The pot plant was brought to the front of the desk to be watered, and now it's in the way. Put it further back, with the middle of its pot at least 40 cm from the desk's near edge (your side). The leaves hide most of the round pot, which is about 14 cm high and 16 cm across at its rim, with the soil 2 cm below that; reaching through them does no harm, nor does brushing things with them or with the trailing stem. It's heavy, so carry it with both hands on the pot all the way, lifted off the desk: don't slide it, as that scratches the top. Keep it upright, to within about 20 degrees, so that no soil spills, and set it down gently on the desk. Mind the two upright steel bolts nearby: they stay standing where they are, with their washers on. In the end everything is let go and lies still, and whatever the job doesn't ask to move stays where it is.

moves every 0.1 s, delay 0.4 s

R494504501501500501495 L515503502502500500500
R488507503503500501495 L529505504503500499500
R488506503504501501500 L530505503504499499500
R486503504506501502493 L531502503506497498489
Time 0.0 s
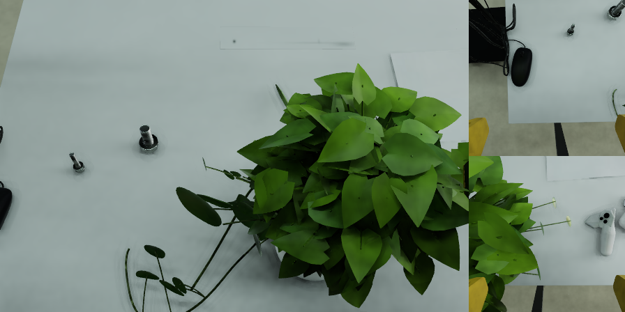C562 R587644321503587549600497500095 L411646320498589545600502501095

R487502506507502502493 L532502504507495498489
R484505507507502502500 L538504505507495498494
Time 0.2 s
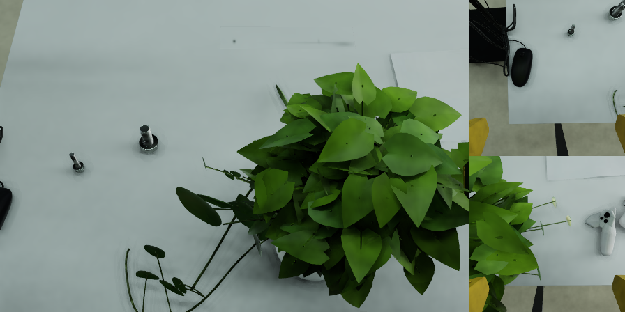C562 R586646321502587548600498500090 L415647321498589545600503499095

R488503507506502501500 L528502505506495498500
R488503508507503501494 L526502506507493498494
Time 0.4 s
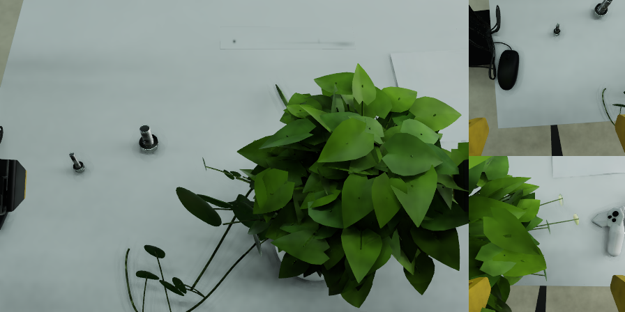C562 R583647321501587550600499501087 L421648321500589546600501497090

R488503509508503502494 L528502507508493498494
R485506508508503502500 L537504507508494498500
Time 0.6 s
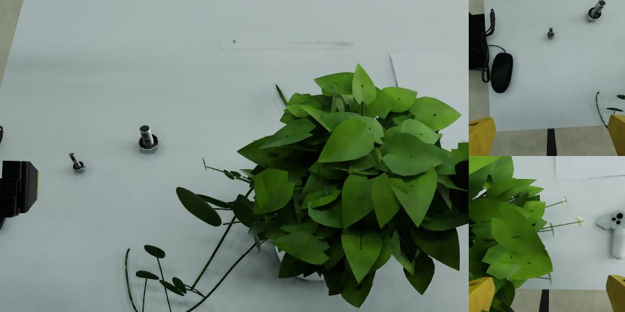C562 R581649322500586551600500501084 L428650321501588548600501496084

R489502507507503502500 L527502506507494498500
R489501508508503502493 L525502508507493498493
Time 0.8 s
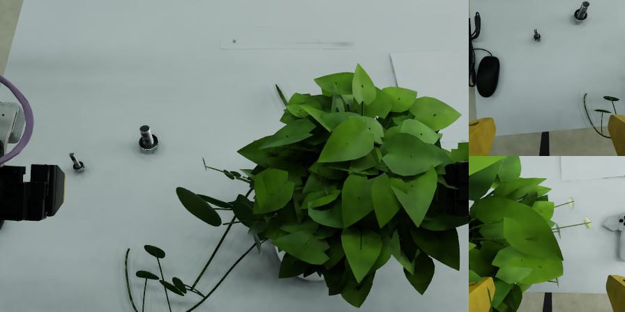C562 R578651323499585553600501501080 L434651322502586550600500497080

R489502509508503502493 L528504508507493498493
R485505509508502502500 L536508509507494499500
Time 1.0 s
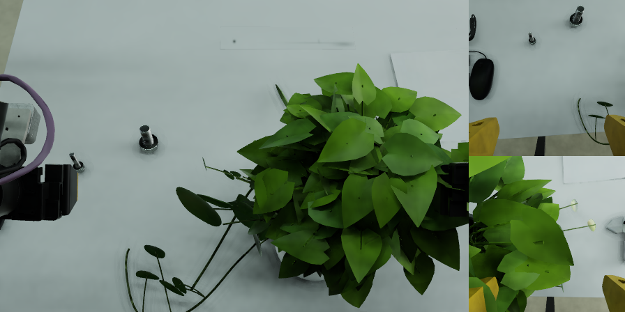C562 R576653323498584554600502501078 L440652322503586552600500496078

R489502508507502501500 L528508508506494499500
R489502509508503501493 L526509510506493499493
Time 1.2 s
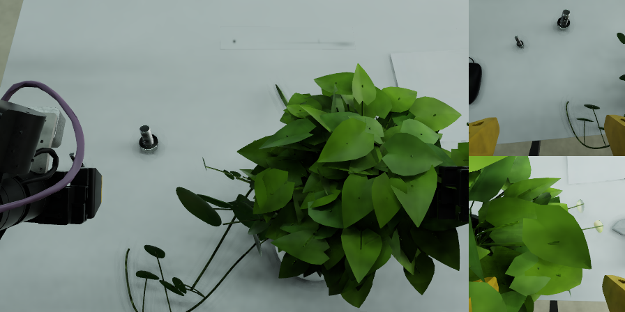C562 R574655324498583556600503500073 L446653322503583555600498497073

R489503509509503502493 L528508510507493498493
R486506508509503502500 L536509510507494498500
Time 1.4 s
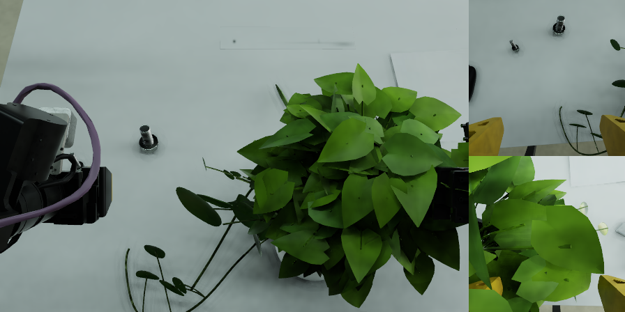C562 R571657324497582558600503500072 L453654322504582557600498496072

R490502508508503502500 L529508509506495499500
R490501509509503502493 L527509510506494499493
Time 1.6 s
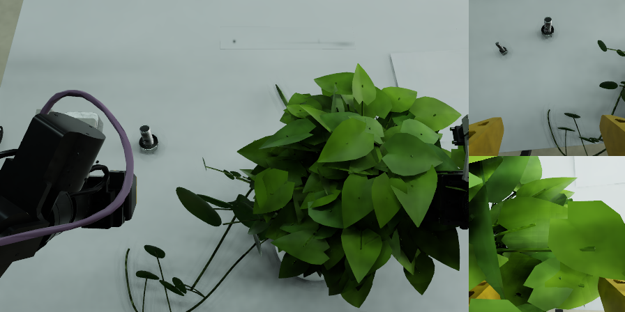C562 R570658325497581559600504500069 L456655323504581558600497497068

R490502510509503502493 L529509510507494499493
R487505509509503503500 L536511509507495499500
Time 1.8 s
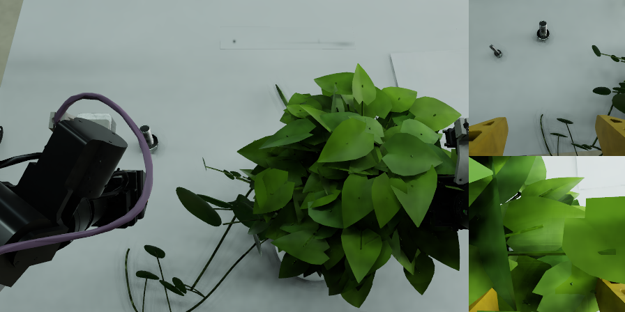C562 R568660325496580560600504500065 L463657324504579561600496497065

R490502509508503502500 L528510508506496499500
R491501509509503503493 L527509509506495499494
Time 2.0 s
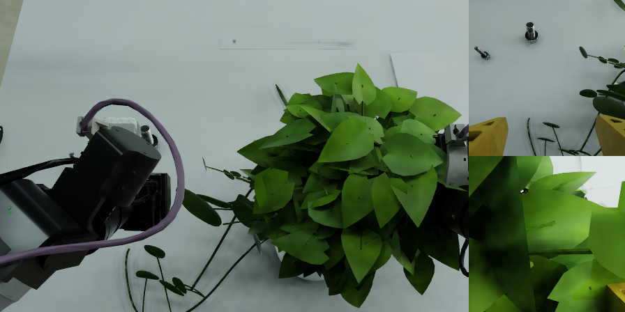C562 R566662326496578562600505500062 L468658325504578562600496498062

R490502509509503503493 L529508509508495498494
R488505509510503503500 L537511509508496498500
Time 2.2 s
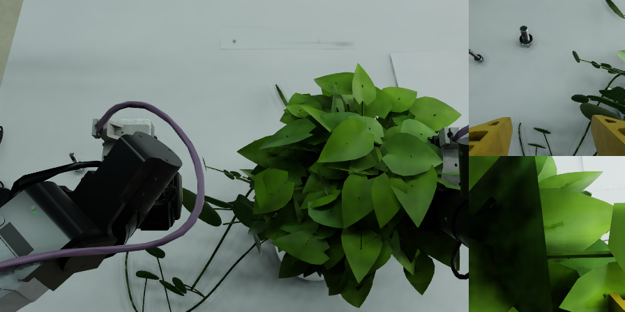C562 R564664326496577563600506500059 L474660325505577564600495498059

R490502509508503502500 L530508508507496498500
R491502509509503503500 L529507509507495498500
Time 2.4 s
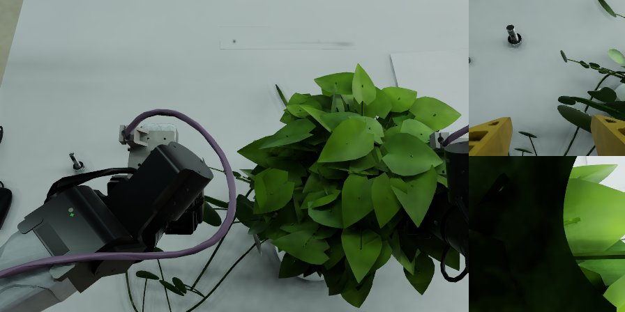C562 R563666327495576565600507499056 L479662326505575565600495499056

R492502510510503503500 L531505510508495497500
R490507509510503503500 L538507511509496497500
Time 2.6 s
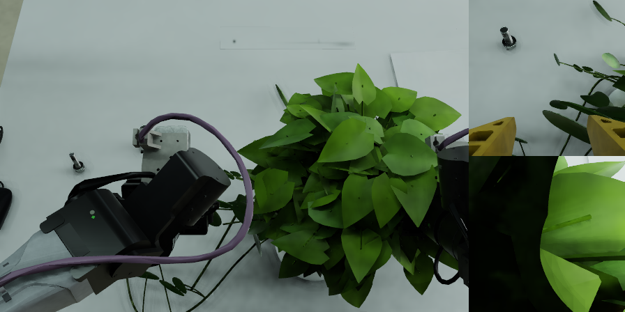C562 R561669327495575566600508499052 L485665326505574567600494499053

R492503508509503503500 L530505509508497498500
R492501509509503503500 L529507509508496498500
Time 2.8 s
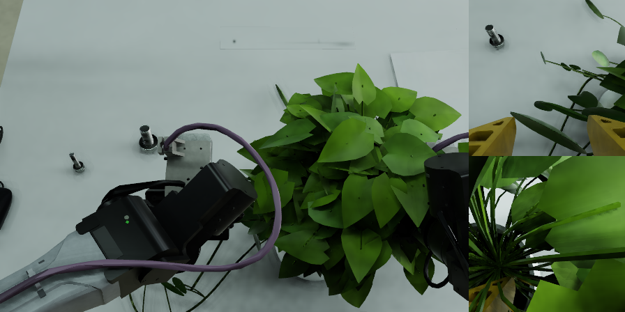C562 R559670327495573568600508499052 L490668326505573568600494499053

R492500510510503503500 L529506509509496497500
R492503509510503503500 L532508510509496497500
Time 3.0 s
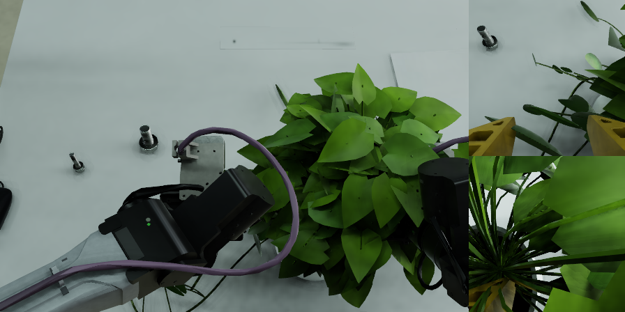C562 R558675327494572569600509499052 L497671327505571570600494499053

R493503508509502503500 L529509508508497497500
R496496508508503503500 L518503507506497498500
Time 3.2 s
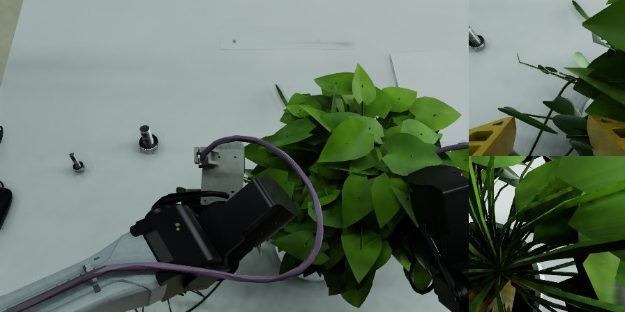C562 R557676328494571571600510499052 L500673328505570572600494499053

R496493508508502503500 L513500507506497498500
R496494507508502503500 L512500506506497498500
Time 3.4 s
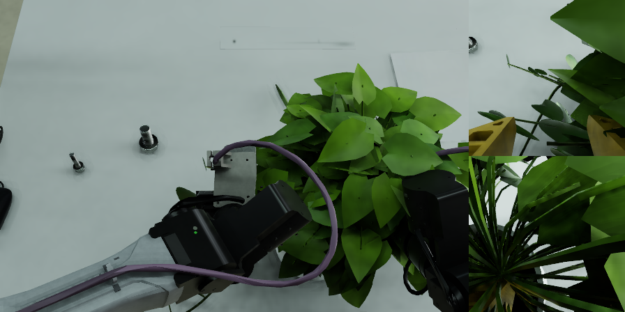C562 R556678328494569572599510499052 L506675328506567574600492499053

R496498505506502502500 L513503505505497498500
R497498505506502502500 L512506504504498499500
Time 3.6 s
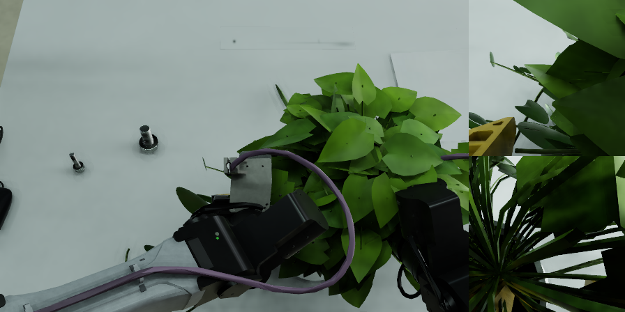C562 R555680328494568573599511498052 L509678329506566575600492499053

R497495505506502502500 L510504504504498500500
R498496505506502501500 L508502504504498499500
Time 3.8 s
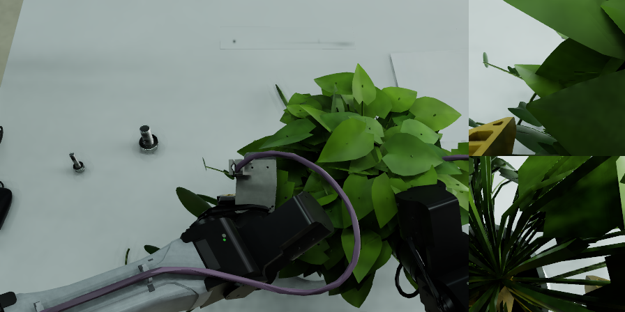C562 R555680329493566575599512498052 L511678330506565576600490500053

R497496504505501501500 L508501503504498499500
R497496505505501501500 L508502503504498500500
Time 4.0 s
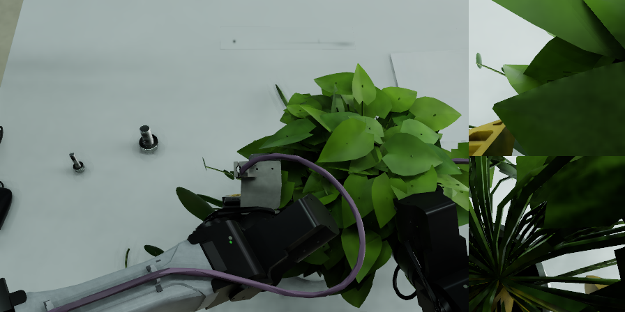C562 R554681329493566575599513498052 L513680330507564576599490500053

R498496505505501501500 L507503502504498500500
R498495504504501501500 L505502502503498501500
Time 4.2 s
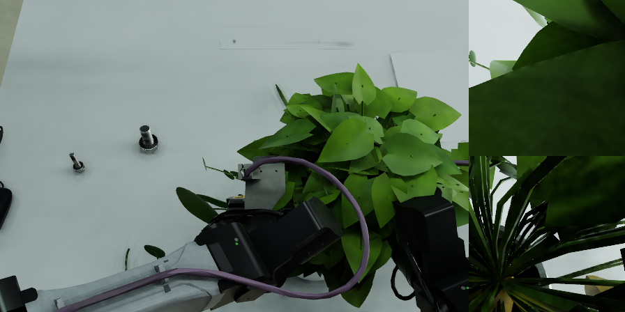C562 R554682329493565576599513498052 L514681330507563577599490500053

R499495503504501501500 L503499502503498500500
R499494503503501501500 L501498502502498500500
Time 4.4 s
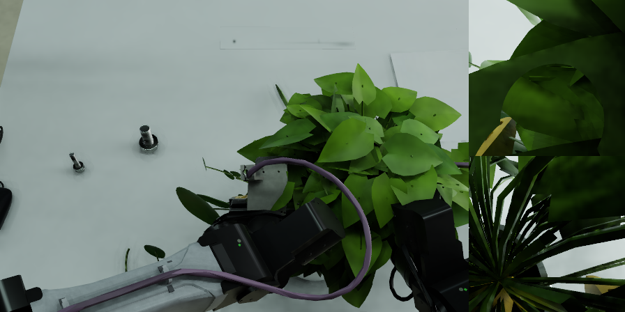C562 R554682330493564576599513498052 L515682330507563578599489500053

R499495503503501501500 L501498502502498501500
R499494503503501501500 L501498502502498501500
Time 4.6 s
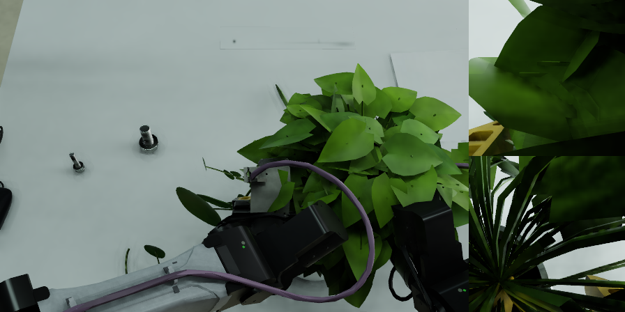C562 R554682330493563577599513498052 L516683330507562578599489500053

R499495503503501500500 L501498502502498501500
R499496502
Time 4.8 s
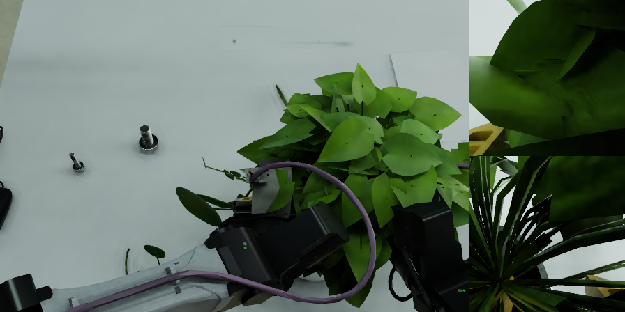C562 R554682330493563577599514498052 L516682330507562578599488500053

R500497501
hold
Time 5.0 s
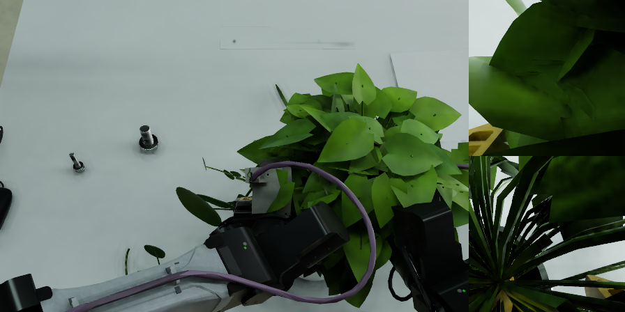C562 R554682330493563578599514498052 L516682331507562578599488500053

hold
hold
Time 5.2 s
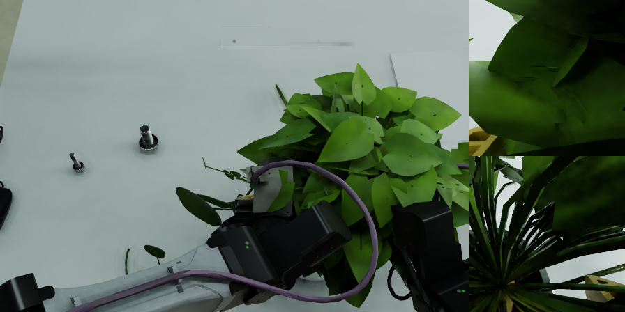C562 R553681331493561579599514498052 L517682331506561579599488501053

hold
hold
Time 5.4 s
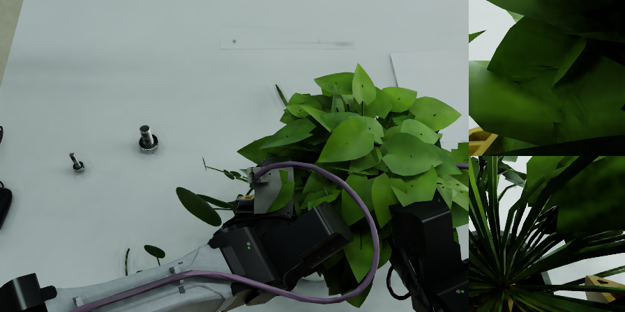C562 R553681331493561579599514498052 L517682331506560580599489501053

hold
R500507500 L500507499
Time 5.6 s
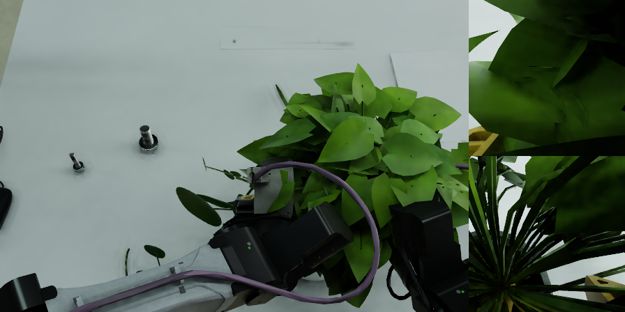C562 R553681331493561579599514498052 L516682331506560580599489501053

R500512500 L500512499
R500516500 L500516499
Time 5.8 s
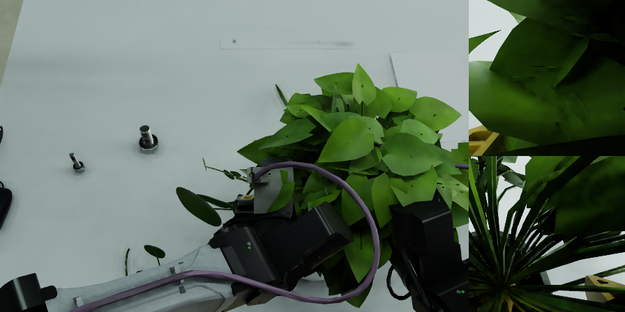C562 R553681331493561579599514498052 L516682331505560580599489502053

R499515500 L499518499
R499511502 L499517500
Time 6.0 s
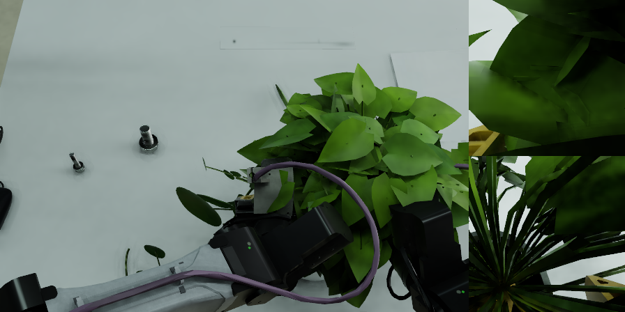C562 R553681331493561579599514498052 L516682331505560579599489501053

R499511502 L499515500
R499511502 L499513500
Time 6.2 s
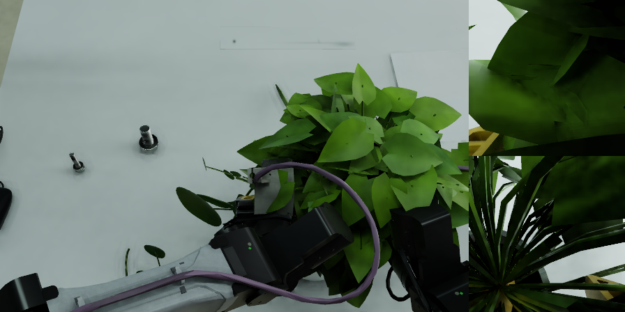C562 R554684330493561579599514498052 L516684331505560579599489501053

R499513501 L499514500
R499513501 L499514500
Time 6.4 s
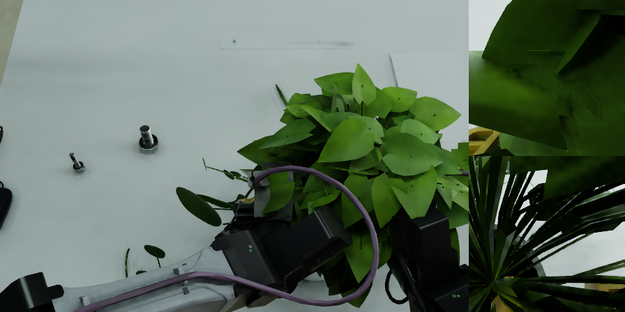C562 R554685330493561579599514498052 L516685331505561579599490501053

R499510501499500500483 L499512500500500500482
R499507501499500500483 L498509499500500500482
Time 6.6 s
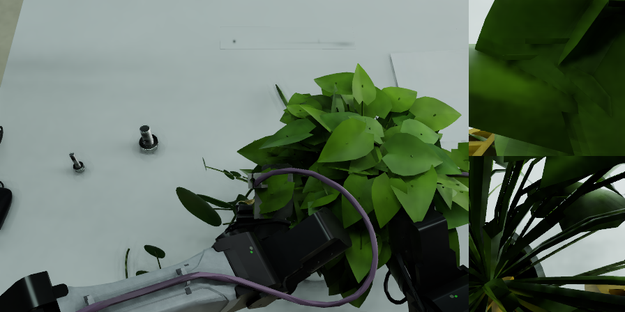C562 R554686330493560579599514498052 L516687331505561579599489501053

R499504501499500500491 L498507499500500500491
R500505500 L498506499
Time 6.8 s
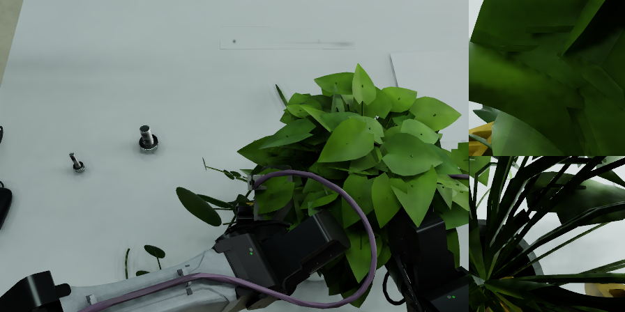C562 R554688330493561579599514498052 L517688331505560579599489501053

R500505500 L498506499
R500505500 L498506499
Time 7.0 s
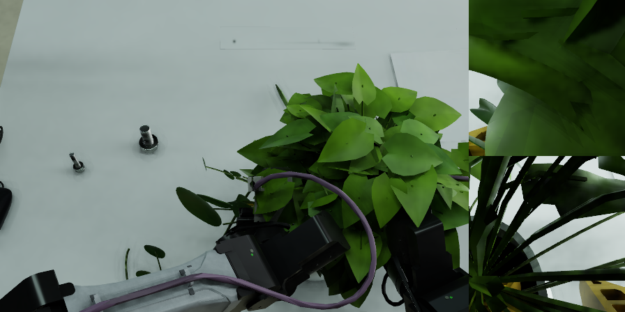C562 R554688331493560579599514498036 L517689331505560579599489501035

R500503499499500500465 L498505499500500500466
R500502499500500500465 L499502500500500500466
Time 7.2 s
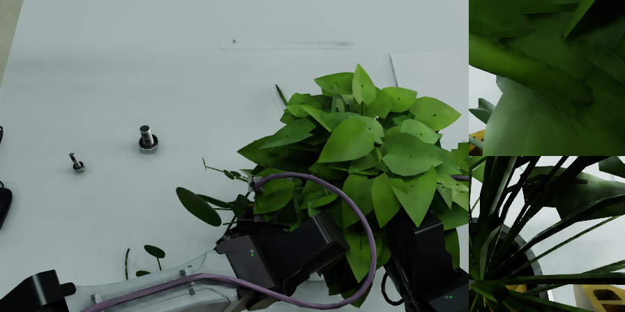C562 R553688331493560579599514498036 L517689331506560580599489501035

R504503499499501498486 L498502500500500501487
R504503499499501498489 L497503499499501502488
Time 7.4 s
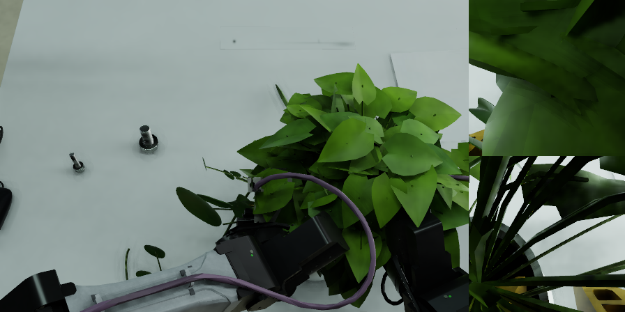C562 R553689331493561579599514498036 L516690331505560579599489501035

R504503499499501498488 L497503499499501502488
R504503499499501498488 L497503499499501502488
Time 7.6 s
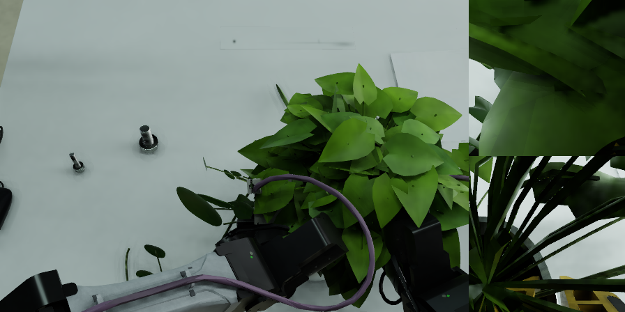C562 R552688331492560579599515499013 L517689331506559580599487502013

R505503499 L497503499
R505503499 L497503499
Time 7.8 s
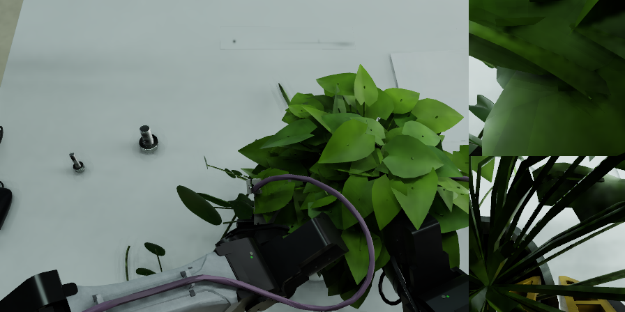C562 R552688331492560579599516499013 L517689331506559580599487502013

R505503499 L497503499
R504503499 L497503499
R504503499 L497503499
R505503499 L497503499
R505503499 L497503499
R505503499 L497503499
R499486504502501500490 L501487504502501501490
R495470509505501502490 L505470510505501499490
R493455514507501503490 L508455515507501498490
R490440519509501505490 L510440519509501496490
R491433525509501505490 L510433523508500495490
R490427530510501506490 L509427527508499494490
R490431529512501508490 L509433524510498492490
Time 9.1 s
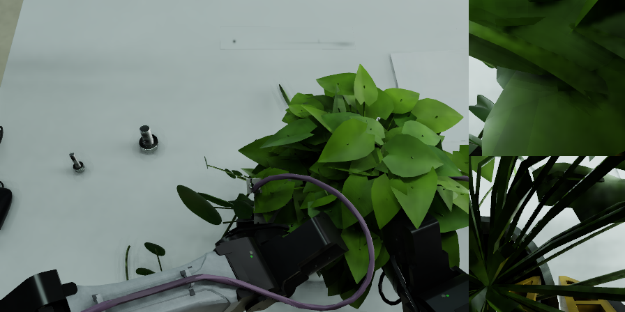C562 R552688330492562578599514498013 L517689331506561579599489501013

R492436529512500507490 L507439524509497492490
R495442528509500506490 L504447523506496492490
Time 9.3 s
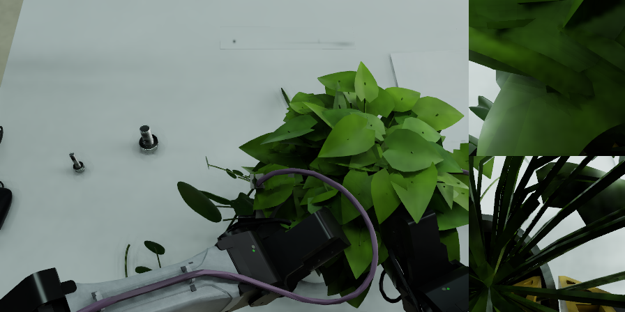C562 R552687331494566575599512497012 L517688332506564577600492500013

R495446525510500506490 L505451521507496492490
R493447522513500506490 L506453517509496491490
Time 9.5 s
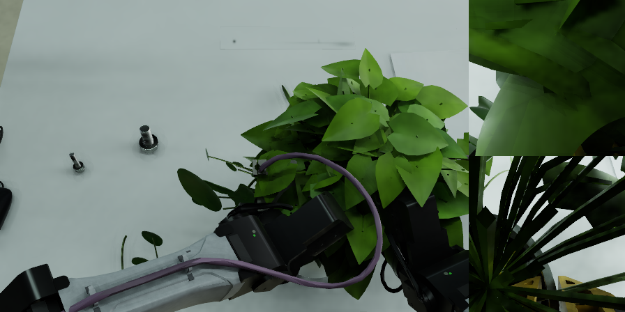C562 R552682333495568573599512496012 L517682335505565575600494499013

R494449519515500506490 L505455514512496491490
R495450518515500507490 L505456514512496491490
